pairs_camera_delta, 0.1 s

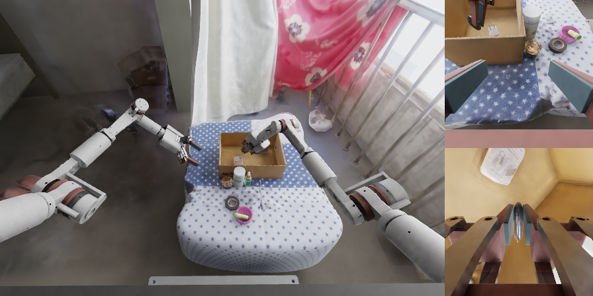R 111 9 1042, -24 26 93, -64 -77 5, 13. L -99 40 916, 71 51 48, -8 74 -67, 78. Base. Camera 848, 0 -66 -75

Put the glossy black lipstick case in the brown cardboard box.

R: position x=+1 y=+4 z=+6 rotation rx=+0.5 ry=-0.1 rz=-0.4 grip=-3 | L: position x=+0 y=+0 z=+0 rotation rx=+0.0 ry=+0.0 rz=-0.1 | base forward=+0 left=+0 turn_left=+0.0
